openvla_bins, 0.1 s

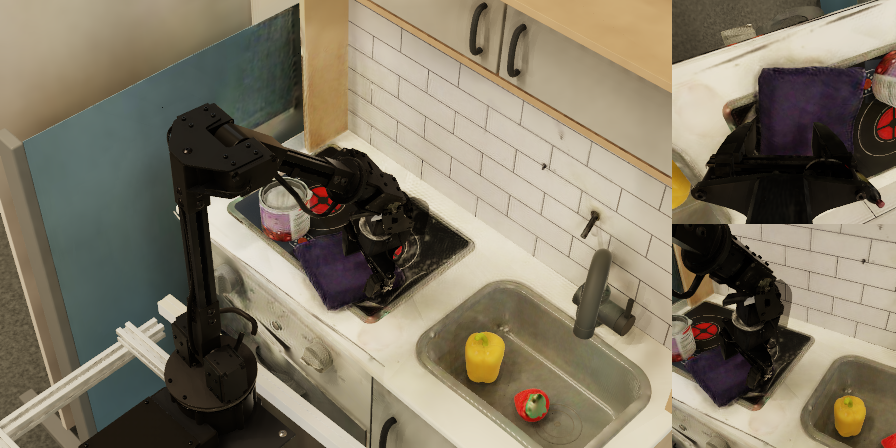R 35 50 1360, -11 52 85, -44 -79 43, 50. Camera 1103, 0 -71 -70

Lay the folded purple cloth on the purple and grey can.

128 128 128 128 128 128 255
